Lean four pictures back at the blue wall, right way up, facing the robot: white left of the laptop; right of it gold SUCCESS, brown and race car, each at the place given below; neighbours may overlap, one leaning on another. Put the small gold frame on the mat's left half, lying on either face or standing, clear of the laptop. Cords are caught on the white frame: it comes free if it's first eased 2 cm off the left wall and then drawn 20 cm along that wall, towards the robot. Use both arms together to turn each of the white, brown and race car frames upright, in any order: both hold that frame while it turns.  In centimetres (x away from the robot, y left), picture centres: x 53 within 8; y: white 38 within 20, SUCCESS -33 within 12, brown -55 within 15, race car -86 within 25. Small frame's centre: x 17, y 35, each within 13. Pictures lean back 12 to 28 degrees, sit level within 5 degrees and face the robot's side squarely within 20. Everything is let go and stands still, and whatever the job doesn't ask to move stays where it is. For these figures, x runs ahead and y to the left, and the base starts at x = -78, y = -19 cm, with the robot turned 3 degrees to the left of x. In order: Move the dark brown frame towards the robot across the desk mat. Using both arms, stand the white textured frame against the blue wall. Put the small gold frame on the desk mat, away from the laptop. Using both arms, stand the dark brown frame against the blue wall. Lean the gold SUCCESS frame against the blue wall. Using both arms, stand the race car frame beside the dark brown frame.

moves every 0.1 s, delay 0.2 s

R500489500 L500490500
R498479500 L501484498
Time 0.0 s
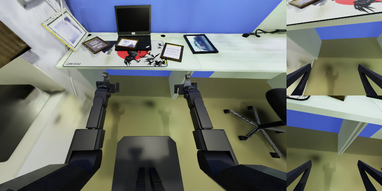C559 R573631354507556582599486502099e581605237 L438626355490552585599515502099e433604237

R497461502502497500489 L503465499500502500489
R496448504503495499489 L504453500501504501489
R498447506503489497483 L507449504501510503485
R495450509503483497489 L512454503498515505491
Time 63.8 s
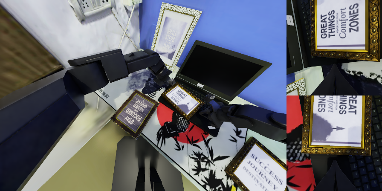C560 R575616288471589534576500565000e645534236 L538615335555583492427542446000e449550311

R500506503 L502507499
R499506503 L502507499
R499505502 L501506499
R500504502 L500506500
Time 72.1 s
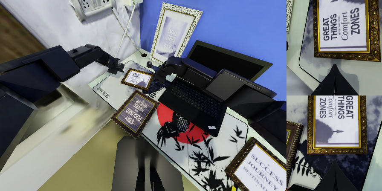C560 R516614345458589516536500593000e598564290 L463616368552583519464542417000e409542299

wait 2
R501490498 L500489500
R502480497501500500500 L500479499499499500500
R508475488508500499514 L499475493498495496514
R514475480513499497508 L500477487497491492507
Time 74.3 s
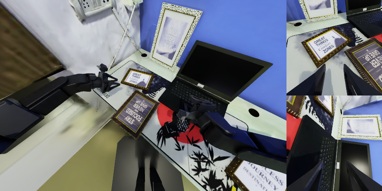C560 R555593297489538592518410540051e635560238 L462600331576550542549499413039e379559253

R524506461512500492512 L502497469493489489509
R528511462512501490508 L503496467493490489507
R526512467509501490509 L503497468492489489509
R522512471508500491506 L504496469493489488506
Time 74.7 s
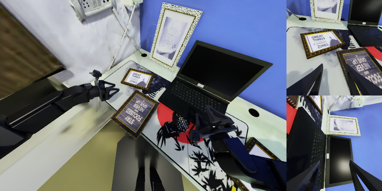C560 R563587281491513599512402514065e639554228 L462598320575542551562480424050e375558241

R516509478507500493506e502494486 L506499468493490488506
R514512484503501494500e501497485 L507501468492490488500
R509506493502501497500 L508502469493490488500
R505507499 L509502470494490487500e505510472
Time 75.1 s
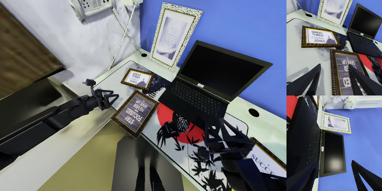C560 R570588270492501600503400501073e641550223 L462598309572534561569460440059e373558230

R503505500 L510504470493490486500e508514470
R503506500 L512505471493489485500
R503506500e499501492 L513505472493489485500
R503505500e499501490 L512505472493489485500
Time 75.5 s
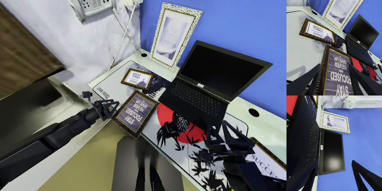C560 R571588269492499600502400500074e641549221 L465599297566526571569441458059e375561219

R502505499 L512506472493489485500
R500503501 L511506471492488486500
L510506472492488486500
L512505471492489485500
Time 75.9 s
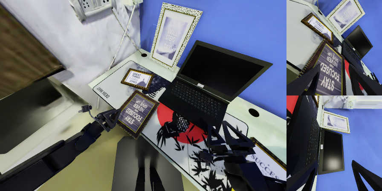C560 R572589269492500600500400500074e641549220 L467601288559520578562427472059e379565209

L511507471493489485500
L512507470493489485500
Re499501491 L511511470491488486500
Re499501490 L510511471491488486500e525507463
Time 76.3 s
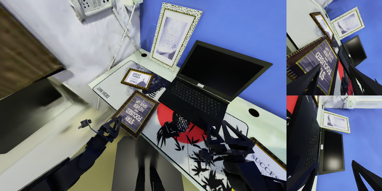C560 R571589270492499600500400499074e641549219 L471602277547516587547412491059e386570195

R501500498 L510511470491489486500
L508514470491488487500
L509516470491488488500
L510517469490488487500
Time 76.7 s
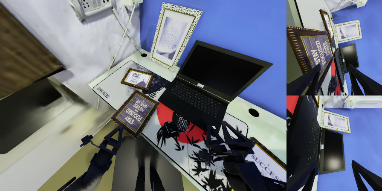C560 R571591270492500600501400500074e641551219 L473604267534514593527404505059e395573182

L511524473494491487500
L510532476499493489500
L508546485503496494500
Re499501493 L508551493507499497500
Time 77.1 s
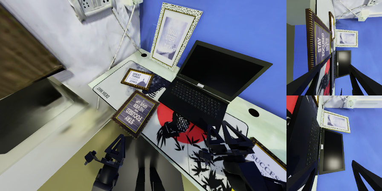C560 R571591271492500600501400500074e641551218 L476606259524512596507401511059e402575175

Re499501492 L506545500507500501500e522525509
L505539498503500502500e519519506
L503523497
L502516496498501502500
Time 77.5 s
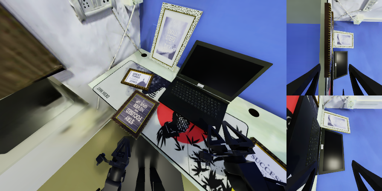C560 R572589269492500600500400500074e641549215 L479618257522498597498400498059e410581176

L502506499
L502505499
L502505499
L502505499
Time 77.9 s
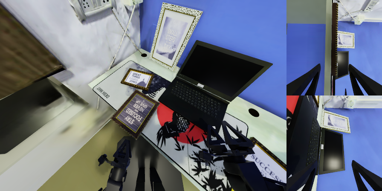C560 R571591270491500600500400500074e641551217 L478622257522499598499400500059e411584176

L501504499
L501503499
hold
hold
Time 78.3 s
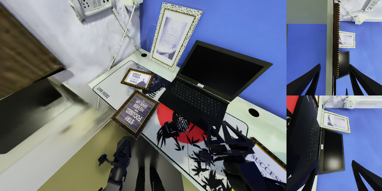C560 R571591270491500600500400500074e641551216 L478623257522500598500400500059e411584177

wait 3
L502500507
L504499514
L504497521501499500496
L504495520
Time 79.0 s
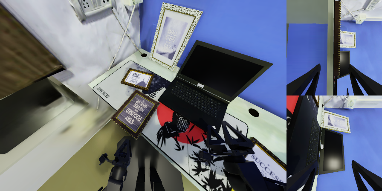C560 R571591270491500600500400500074e641551216 L479624258522501597501400500059e412585177

L503495514
L503493512502500498491
L502494512501500498491
L502494513
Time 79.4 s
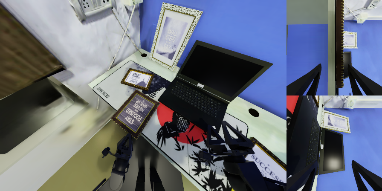C560 R571591270491500600500400500074e641551216 L480625264522501597502400500053e413588180

L503493510
L503492508501499498493
L502493508501499498493
L502493509
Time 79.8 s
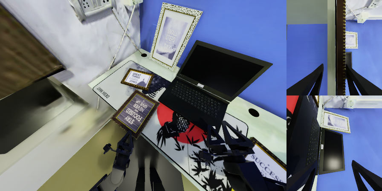C560 R571591270491500600500400500074e641551216 L481626268522501597503400500043e414590183

L502493509
L502493506501499498460
L501493503501499498460
L500498501500500499476
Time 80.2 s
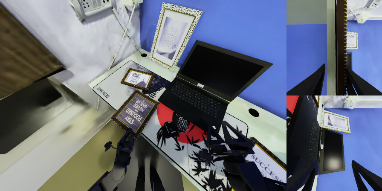C560 R571591270491500600500400500074e641551216 L481625270522500598502400499032e415591184

L499503500499500501486
L499503500498500501486
L499502500499500501486
L498502499
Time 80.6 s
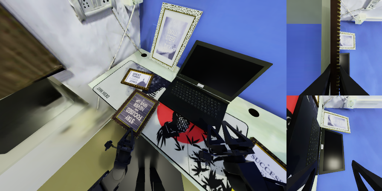C560 R571591270491500600500400500074e641551216 L482623271522498598500400498015e415591184

L499503499
L499503499
L499503499
L499502499
L499502499
L499502499
L500502499
L500492499
L500482499
L500466500
L500456498
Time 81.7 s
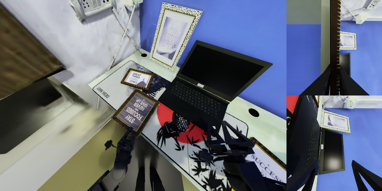C560 R571591270491500600500400500074e641551216 L482622272521500598502400500015e414590183

L500457499503501496490
L506453508505504495490
L512452513504508497490
L509455512506506496490
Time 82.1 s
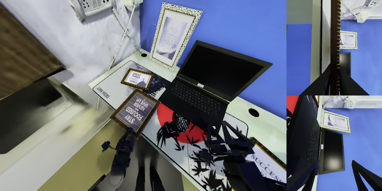C560 R571591270491500600500400500074e641551216 L483615270525506597505400505015e412588181

L515459518507509494490e498507514
L525470522504514495490e499513524
L515472519506508496490
Re499501495 L516467520507509495490
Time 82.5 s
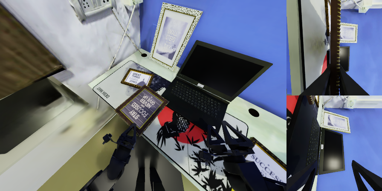C560 R572589269492500600500400500074e641549214 L491607275540508591505400506015e410588186

Re499501494 L524472520504514496490
L518473518506510497490
L517468520507509496490
L524473519503513496490
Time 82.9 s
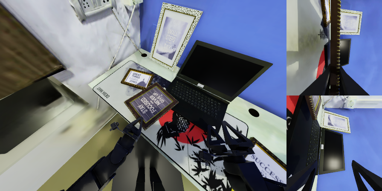C560 R572589269492500600500400500074e641549213 L497604282552506585505400504015e410592195

R500500501 L520473518505510496490
L520470521507510495490
R500500501 L527475519503514495490
L521476518504510496490
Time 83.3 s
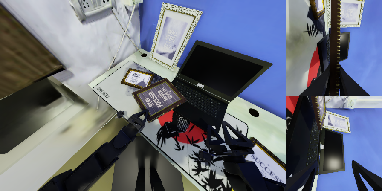C560 R571591270491500600500400500074e640551215 L504603289564506576505400503015e410598207

R499501501 L521476518505510496490
L528481516502515497490e514509535
L521482514503509497490e513507526
R500500502 L519478515504508495490
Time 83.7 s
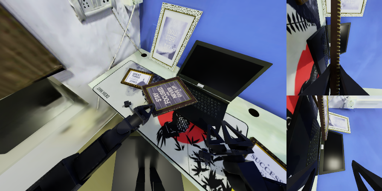C560 R571591271491500600500400500074e640551215 L513600295578505562504400503015e412600220

R500501502 L525481511502516496490
R500500502 L530481516504517498490
R500501502501501499500 L530479516504516497490
R500501503 L531481508502517496490
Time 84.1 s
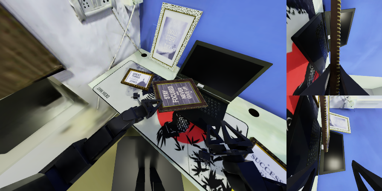C560 R571589270492500600501400500074e640550213 L523596300589505546504400503015e417600234

R499500503 L531485506502517497490
R500500503 L528485506502516497490
R500500503 L526485506502514497490e522498529
R500500511 L521486503502510497490e519499520
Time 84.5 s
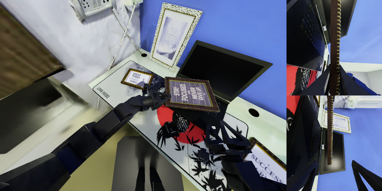C560 R571590270493501600500400501074e640551213 L535593304598504520503400502015e423599251

R500500520 L518487501502507497490
R499497529503500500500 L509488500502504497490
R498496529 L505487500502502497490
R499495523 L504488497502501497490
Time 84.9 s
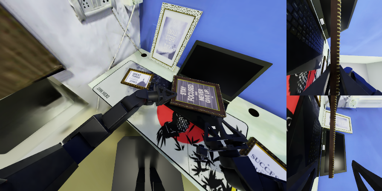C560 R570593276492502600500400502074e639553216 L540594306599504510504400501015e427600258

R499496519 L504487497502501496490
R499497518 L504486497502501496490
R499496517 L504487497502501497490
R500497514 L503488497502501497490
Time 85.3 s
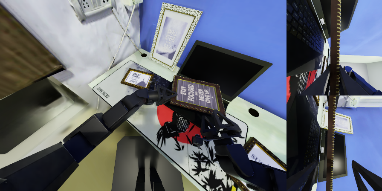C560 R569592282492501600500400501074e639555218 L540594306599504510504400501015e428600259

R501497510 L502489497502501498490
R501497510502500499482 L502491497
R500498511501500499482 L501494498
R500497513502500500490 L501498499
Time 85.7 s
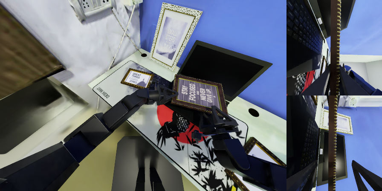C560 R569592286492501600500400501065e639556219 L541592306600502509502400500015e428600259

R500497512
R501498510
R502499507501501499460
R502499505501501499460
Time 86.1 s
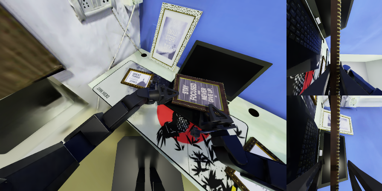C560 R568592289492500600501400500055e638557220 L541591305600502509502400499015e428600259

R501498504502500499460
R501497504502500500481
R501498504501500499486
R501499504501500499486
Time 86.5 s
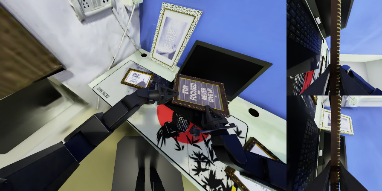C560 R569592289492500600501400501015e638557220 L541591305600502509502400499015e428600259

R501500502501500499486
hold
hold
hold
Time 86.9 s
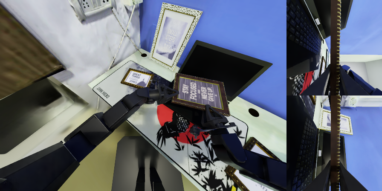C560 R569591290492499600501400500015e638557220 L541591306600501510501400499015e428600260

hold
R500497503501501503490 L500494501501501503490
R500494505502501506490 L500487504502501506490
R498487509504501510490 L500474508504501509490
R498484511505501512490 L499468509506501512490
R497481513506501513490 L500463511507502513490
R497481514507501514490 L501462511507502513490
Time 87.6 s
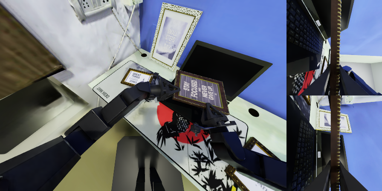C560 R568588293494495600514401495015e637560221 L541584309599515509515401496015e429595269

R498486509505501509490 L502473507505502508490e508483526
R498486509504501509490 L502474507505502508490e511481526
R497486509504501512490 L503471507504501511490
R497485508505501509490 L503471507505502508490
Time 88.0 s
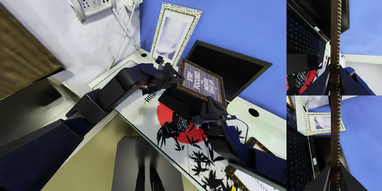C560 R567583297497487599528405489015e635564222 L541573313595529509530405490015e431586282

R497483509505501510490 L504471507505502508490
R496485509503501513490 L505471507504502512490
R497485508504501510490 L505472506505503508490
R497483509504501510490 L506472507505502508490
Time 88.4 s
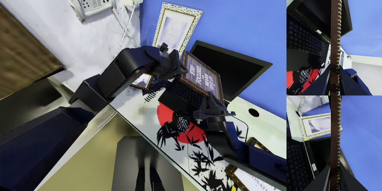C560 R566578300500482598542411483015e632568223 L542564316590543510544412485015e436576294

R496487509503501514490 L507474508503502513490
R495479513506502517490 L510462511506503515490
R495476515506502516490 L510461512506502515490
R495479513505502516490 L511465511505502515490
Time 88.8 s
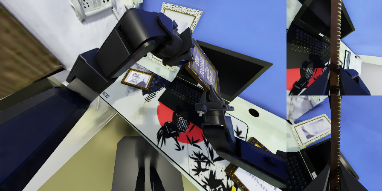C560 R565569304507474596558423475015e628574225 L545548319580559511560424476015e443552307

R495479513505502517490e479523509 L513466511505502516490
R495478514505502517490 L513466511505502516490
R495477513506502517490 L513466510505502516490
R495477514506501517490 L513468510505501515490
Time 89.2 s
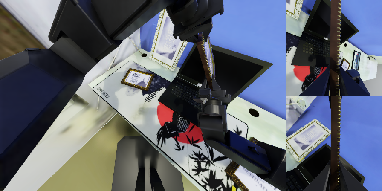C560 R564561309515470594572438468015e621581229 L548536323567573514573439469015e450526314

R495477513505501516490 L514469510504501515490e528432490
R495479512505501515490 L513474509503501514490
R496480511505501514490 L513476508504500512490
R497485508503501510490 L510483506502500509490
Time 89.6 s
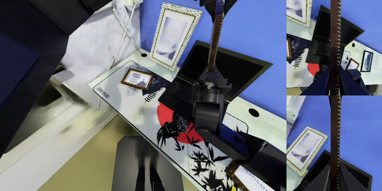C560 R561553315525466591583458462015e612589237 L552524326550585519583460463015e459498313

R497489506502500507490 L508487505501499507490
R498494503501500504531 L505494503500499503490
R499497501501500501531 L504497501
R500498499501500501525 L502499502
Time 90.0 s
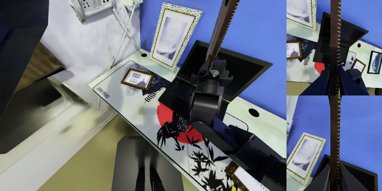C560 R560548318530466589587471460018e605593242 L555518328539589523587472460015e466483308

R501498497500499501506 L498497508
R500498497 L497497509500497499490
R501497496 L496497509500497499490
R501497497 L497497507
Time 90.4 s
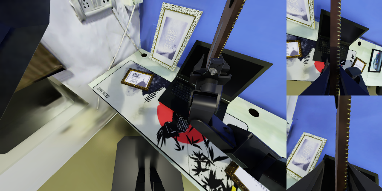C560 R560548319530467589587470460044e604593243 L557518326538590521587473458015e468482307

R497499488 L498497506
R494500479 L498498506
R490503468 L498498505
R487508463e483516463 L498498503
R488507472498498502500e486513470 L499499502
